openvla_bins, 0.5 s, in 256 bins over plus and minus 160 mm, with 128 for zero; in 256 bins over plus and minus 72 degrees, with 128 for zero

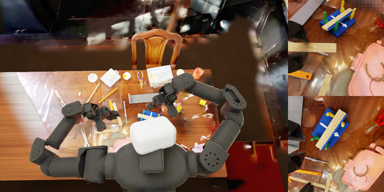R 45 81 1146, -38 42 82, -84 22 -50, 23. L -187 143 1222, 54 25 81, -76 56 33, 20. Camera 1325, 0 -33 -94

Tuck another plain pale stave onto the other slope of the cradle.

111 125 135 103 137 147 64 230 120 106 152 172 134 0
